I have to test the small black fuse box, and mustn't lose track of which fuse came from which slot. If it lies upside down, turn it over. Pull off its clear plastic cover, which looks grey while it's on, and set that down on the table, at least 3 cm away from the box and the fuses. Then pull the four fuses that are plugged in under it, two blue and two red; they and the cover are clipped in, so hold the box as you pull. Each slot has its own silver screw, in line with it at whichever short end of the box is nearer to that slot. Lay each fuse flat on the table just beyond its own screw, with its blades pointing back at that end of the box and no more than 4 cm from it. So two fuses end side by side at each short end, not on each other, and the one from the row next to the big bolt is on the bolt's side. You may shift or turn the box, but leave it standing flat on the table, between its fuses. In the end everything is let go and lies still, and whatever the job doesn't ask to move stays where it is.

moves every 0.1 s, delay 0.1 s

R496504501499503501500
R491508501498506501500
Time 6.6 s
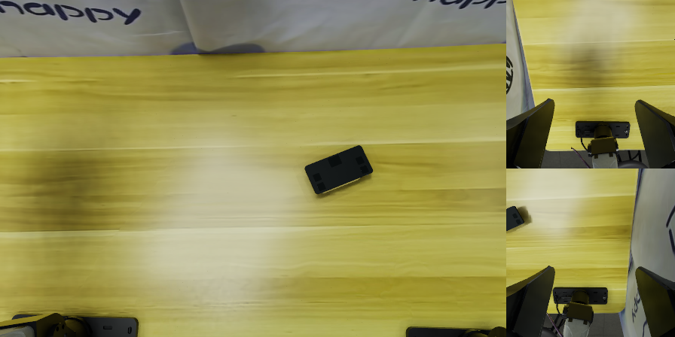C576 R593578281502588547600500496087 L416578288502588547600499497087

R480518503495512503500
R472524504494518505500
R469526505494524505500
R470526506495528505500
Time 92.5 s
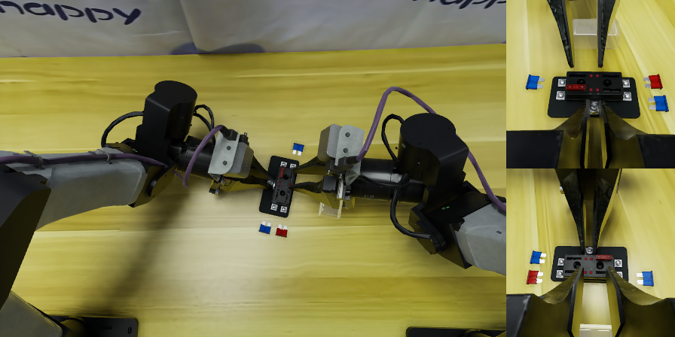C576 R509639281407530520522506597024 L504646279595523477476499403010

R490487508507502507500 L495512500497496505491
R489490505506501506500 L495512500497496505491
R488491504506501506500 L495512500497496505491
R490488504506501506500 L495512500497496505491
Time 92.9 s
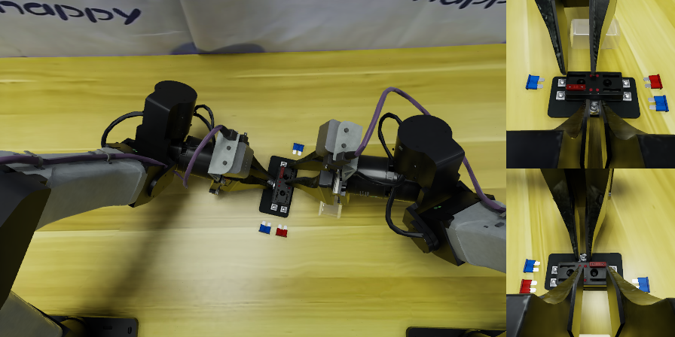C576 R508641282406528521524506597024 L504646279595523477476499403010

R492485505507501506500 L495512500497496505491
R494483505507501506500 L495512500497496505491
R494484504507500505500 L495512500497496505491
R494484503507500505500 L495512500497496505491
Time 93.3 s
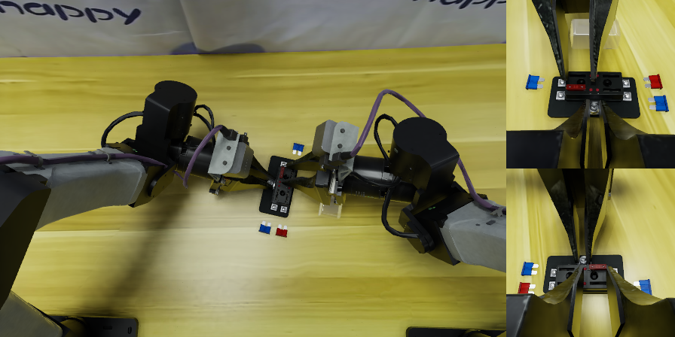C576 R507641282406528522524506597024 L504646279595523477476499403010

R494485503506500505500 L495512500497496505491
R495485503506500505500 L495512500497496505491
R497487503506500504500 L495512500497496505491
R498490502505500503500 L495512500497496505491
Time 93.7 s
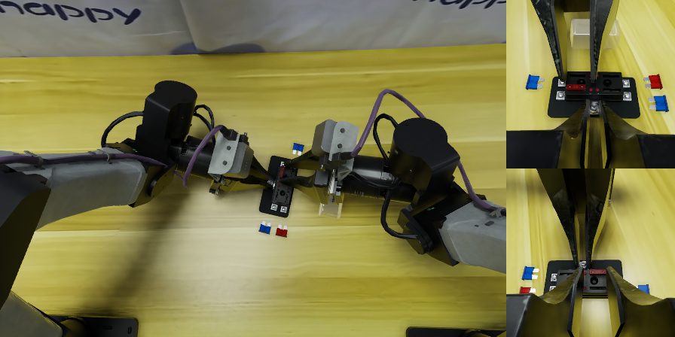C576 R506639283406525522524504597024 L504646279595523477476499403010

R499493501504500502500 L495512500497496505491
R499495501 L495512500497496505491
R500496501 L495512500497496505491
R500498501 L495512500497496505491
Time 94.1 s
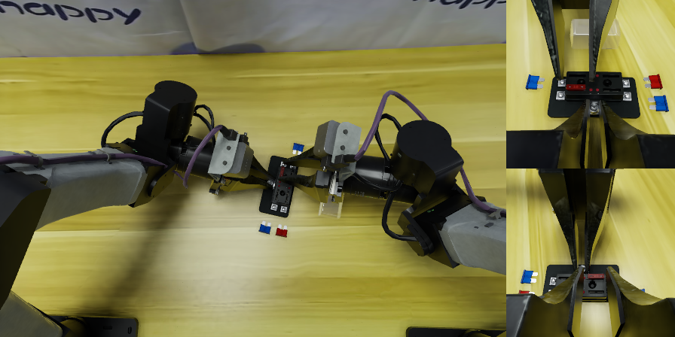C576 R506637283405522523524502597024 L504646279595523477476499403010

L495512500497496505491
L495512500497496505491
R500501500500500500514 L495512500497496505491
R500503500500500500514 L495512500497496505491
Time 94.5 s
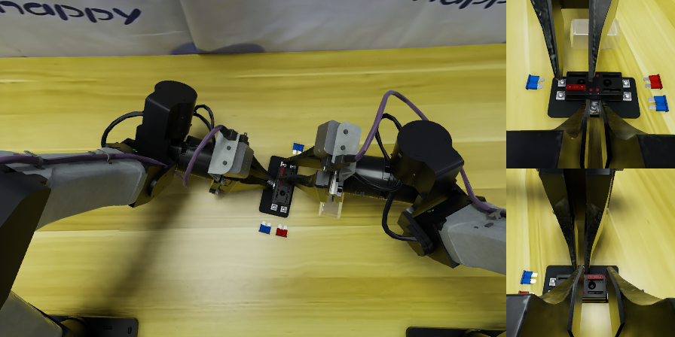C576 R506637283405522523524502597029 L504646279595523477476499403010

R499507500500500500509 L495512500497496505491
R499510500 L495512500497496505491
R499514500 L495512500497496505491
R500517499 L495512500497496505491
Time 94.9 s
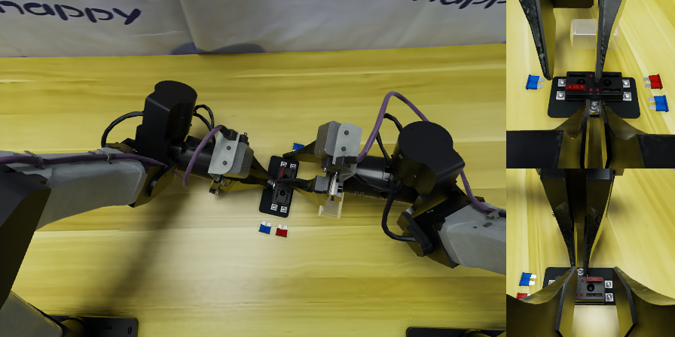C576 R505637283405521523524500597037 L504646279595523477476499403010

R500517499 L495512500497496505491
R500516499 L495512500497496505491
R499513499 L495512500497496505491
R500511498 L495512500497496505491
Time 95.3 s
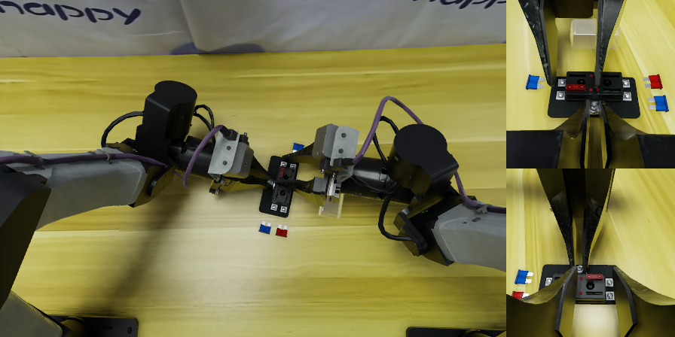C576 R505640284405521523524500597037 L504646279595523477476499403010

R500509498 L495512500497496505491
R500510498 L495512500497496505491
R501510498497500499500 L495512500497496505491
R501510498497500499500 L495512500497496505491
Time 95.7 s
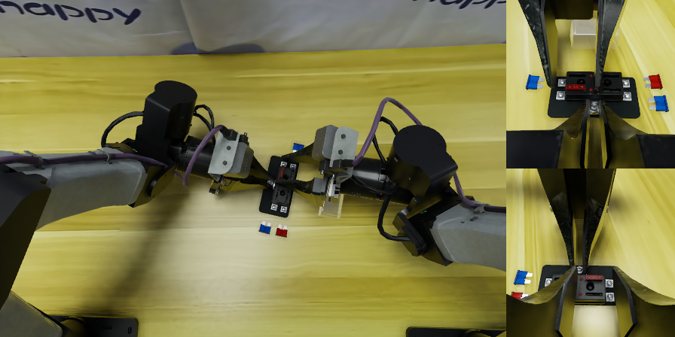C576 R505640283405521523524500597037 L504646279595523477476499403010

R501509498497500499500 L495512500497496505491
R500505499 L495512500497496505491
L495512500497496505491
L495512500497496505491
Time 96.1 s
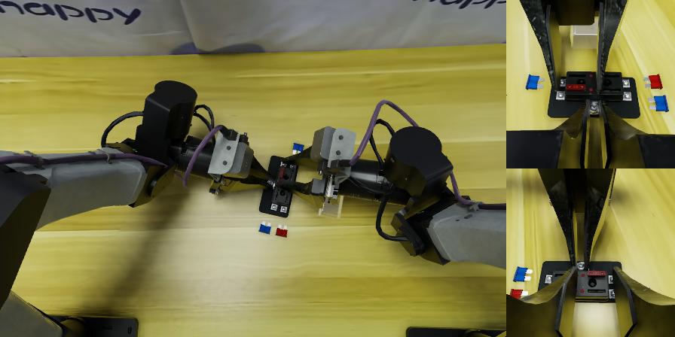C576 R505642283405522523524502597037 L504646279595523477476499403010

L495512500497496505491
L495512500497496505491
L495512500497496505491
R500500500500500500463 L495512500497496505491
R500500500500500500463 L495512500497496505491
R500501499499499499480 L495512500497496505491
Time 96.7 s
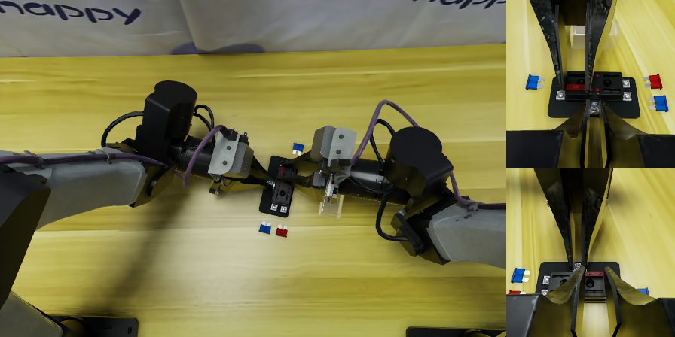C576 R505642284405522524525501597018 L504646279595523477476499403010

R500501498499499499483 L495512500497496505491
R500501498499499499483 L495512500497496505491
R500501499499499499483 L495512500497496505491
R499499499501499500490 L495512500497496505491
R499496500502499501490 L495512500497496505491
R498493501502499501490 L495512500497496505491
R497489502503498502490 L495512500497496505491
R497486502502499501490 L495512500497496505491
R496483503 L495512500497496505491
R497479502500499500490 L495512500497496505491
R497475502 L495512500497496505491
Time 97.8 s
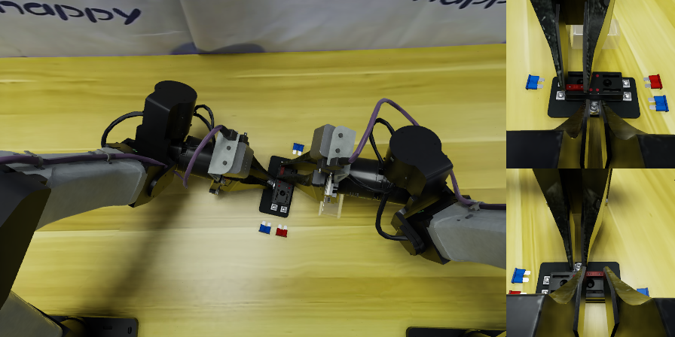C576 R505642284406523524525503597018 L504646279595523477476499403010

R497470502 L495512500497496505491
R497467502 L495512500497496505491
R499475504498503499490 L495512500497496505491
R502481506494507496490 L495512500497496505491
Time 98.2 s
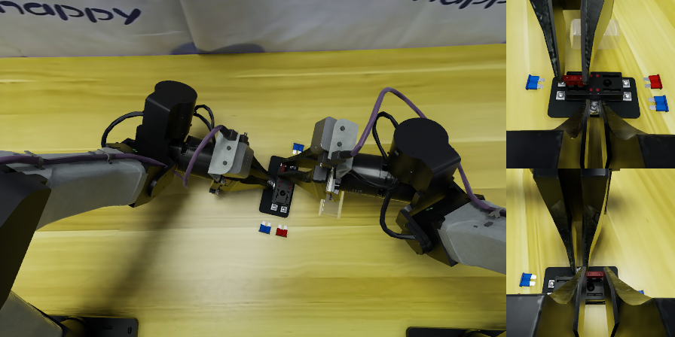C576 R505636284406524524525504597018 L504646279595523477476499403010

R506487509490513494490 L495512500497496505491
R510491513487517492490 L495512500497496505491
R512493515485520490490 L496509500498497503491
R513494515484521490490 L497505500499499502491
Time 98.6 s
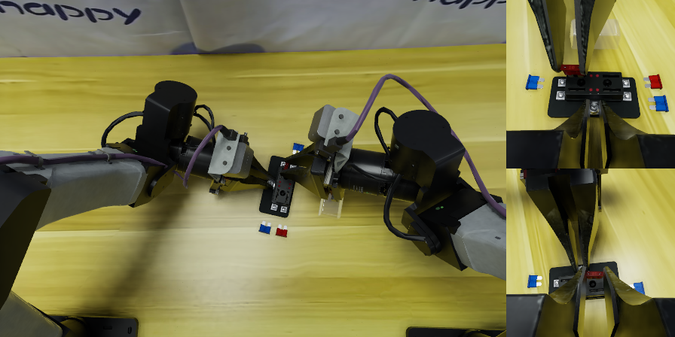C576 R507636285411535531537513592018 L504646279595523477476499403010

R514493514484522490490 L498502500500500500491
R516495514483522489490 L499499500501500499491
R516494514483522489490
R515493514484522489490 L499499500
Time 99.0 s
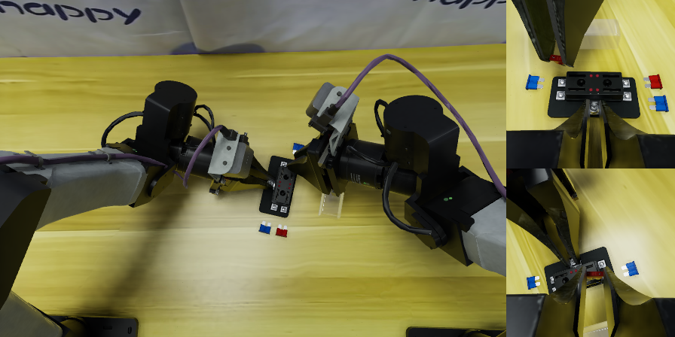C576 R511637288423551538555523580018 L504646279595523477476499403010

R515493512484522489490
R514493511484523489490
R513494511484523489490
R513497510483523489490
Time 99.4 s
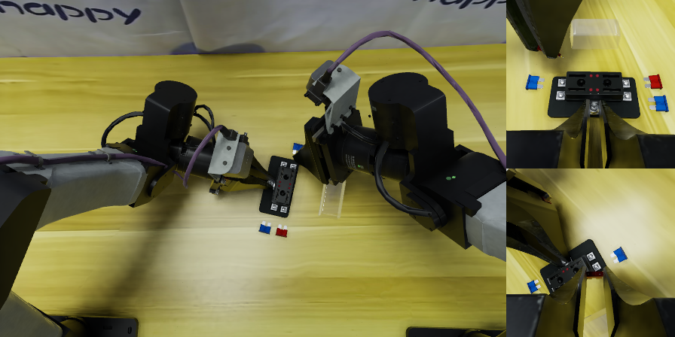C576 R513635291436564542571528565018 L504646279595523477476499403010

R513502510482523488490
R513507509481523487490
R511509507481523487490
R510507507481523487490
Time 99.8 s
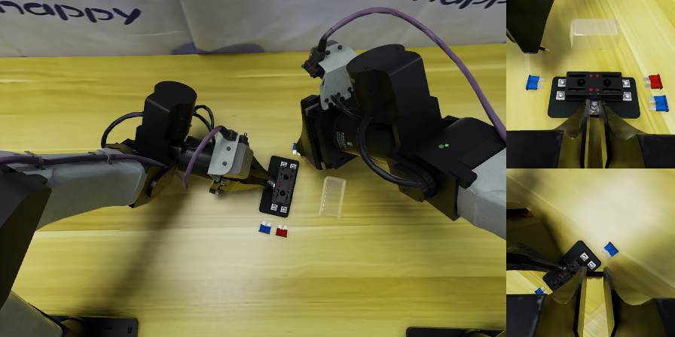C576 R515636294452577541585529545018 L504646279595522477476499403010

R508507507481523487490
R507506507482523487490
R506507506482522487490
R506508504481522486490
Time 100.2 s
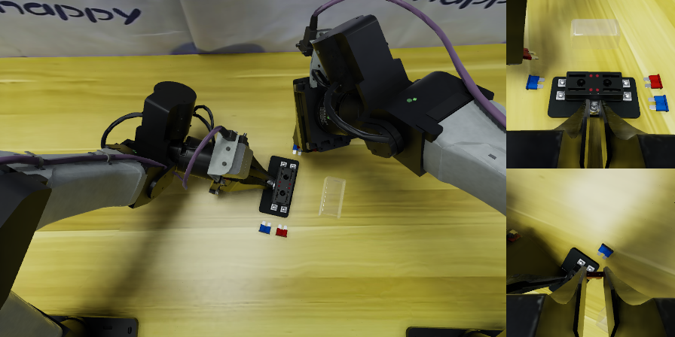C576 R514638298467588534594526523018 L504646279595522477477499403010

R505508504481523486490
R505508503480523485490
R505508500480522485490
R506509499480522485490
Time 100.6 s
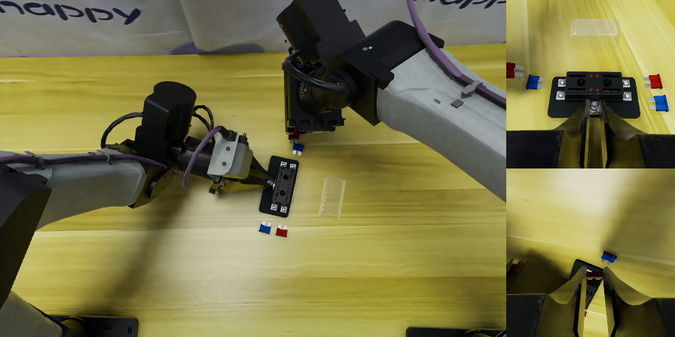C576 R511640303482595524598519501018 L504646279595522477477499403010

R506510497480522484490
R506512495479522484490
R507515490483517486490
R510516484487511488490
